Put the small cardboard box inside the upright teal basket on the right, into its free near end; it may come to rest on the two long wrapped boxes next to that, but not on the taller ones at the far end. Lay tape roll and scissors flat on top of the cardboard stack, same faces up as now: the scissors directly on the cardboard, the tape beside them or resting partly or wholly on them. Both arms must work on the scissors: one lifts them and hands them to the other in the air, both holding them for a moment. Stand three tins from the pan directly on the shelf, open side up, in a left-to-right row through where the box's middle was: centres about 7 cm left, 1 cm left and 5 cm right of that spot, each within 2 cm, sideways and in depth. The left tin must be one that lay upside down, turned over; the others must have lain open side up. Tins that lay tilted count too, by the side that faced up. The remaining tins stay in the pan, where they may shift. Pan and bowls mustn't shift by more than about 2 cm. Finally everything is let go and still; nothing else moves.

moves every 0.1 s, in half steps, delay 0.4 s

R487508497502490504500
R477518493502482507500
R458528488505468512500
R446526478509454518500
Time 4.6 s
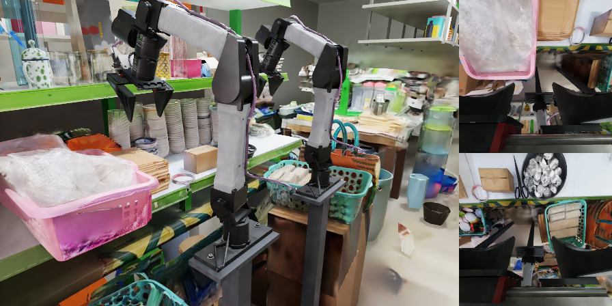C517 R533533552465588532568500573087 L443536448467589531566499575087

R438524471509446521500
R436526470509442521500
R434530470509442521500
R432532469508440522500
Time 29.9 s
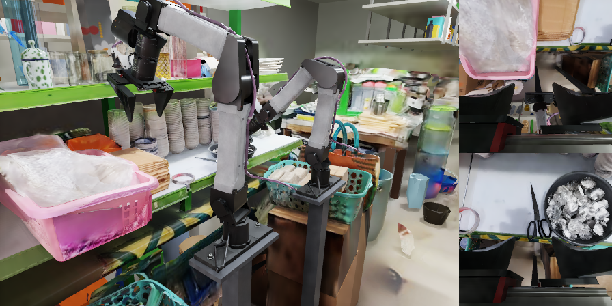C517 R499592555434559547558500581087 L443536448467589531566499575087

R477500509503488503500
R478498510503490503500
R489496507502494501500
R499498502
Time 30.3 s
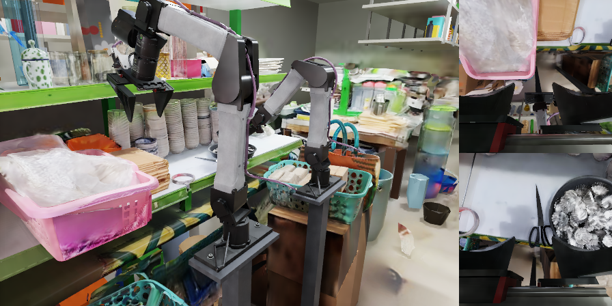C517 R494595556431558543554501584087 L443536448467589531566499575087

R504500501500500500500
R504500501
R504498501
R506498502
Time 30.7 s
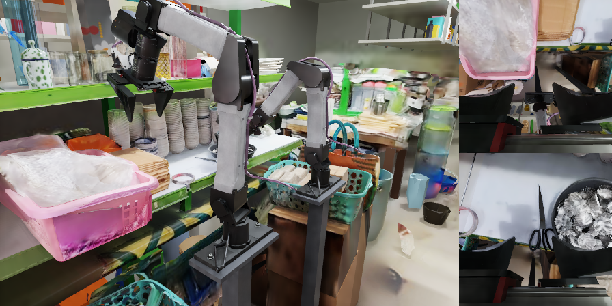C517 R492597557430559541551501586087 L443536448467589531566499575087

R506500502
R506500502
R504498501
R504498501
R504498501
R506500502
R506498502
R506500502
R504498501
R504498501
R504498501
R506500502
R506500502
R504498501
R504498501
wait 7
R509508502501490498484
R515514504501482498484
R520530504500480497490
R521546497497478497500
R515558489497482497500
R513564485495488496500
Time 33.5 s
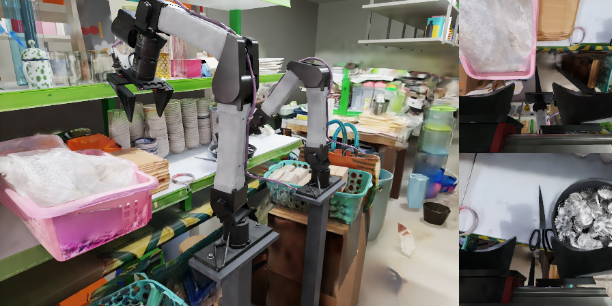C517 R492597557429559540549501587076 L443536448467589531566499575087

R509560484497492495500
R508552491497496495500
R508546494497498495500
R501528498497500497500
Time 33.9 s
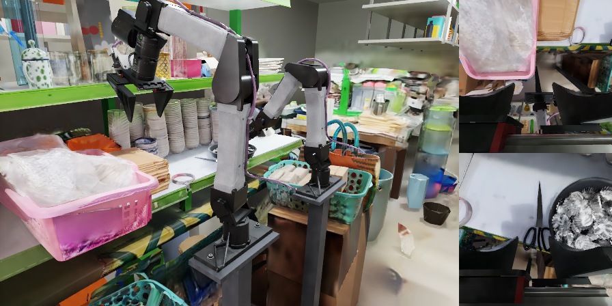C517 R495601558426558535542500591071 L443536448467589531566499575087

R499520502497500497500
R503514500
R503510500
R503510500
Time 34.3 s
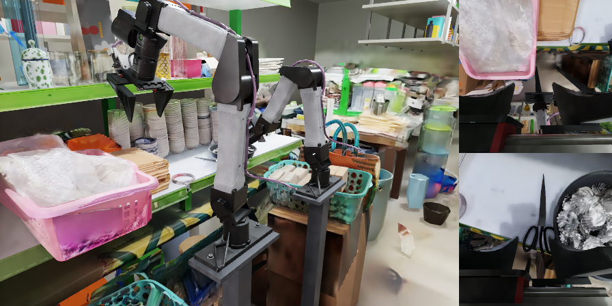C517 R494605558425557533540500592071 L443536448467589531566499575087

R502510501
R502510501
R502510501
R502510501
R502510501
